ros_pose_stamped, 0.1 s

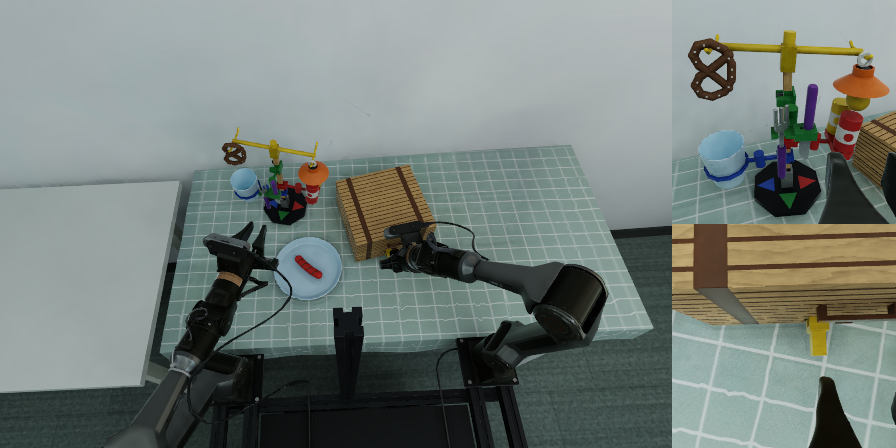R 246 -123 87, 47 9 -88, 15 -99 -2, 31. L 258 210 256, 94 -32 -15, -33 -94 -5, 23. Camera -155 49 981, 50 -1 -87, -7 -100 -2
right_pose: {position: {x: 0.2456, y: -0.1229, z: 0.0868}, orientation: {x: -0.966, y: -0.073, z: -0.245, w: 0.027}}
right_gripper: {position: 0.0314}
left_pose: {position: {x: 0.2579, y: 0.2100, z: 0.2556}, orientation: {x: 0.746, y: -0.144, z: 0.644, w: 0.090}}
left_gripper: {position: 0.0235}

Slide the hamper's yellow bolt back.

right_pose: {position: {x: 0.2465, y: -0.1159, z: 0.0765}, orientation: {x: -0.964, y: -0.081, z: -0.252, w: 0.026}}
left_pose: {position: {x: 0.2579, y: 0.2098, z: 0.2556}, orientation: {x: 0.746, y: -0.144, z: 0.644, w: 0.091}}
left_gripper: {position: 0.0241}
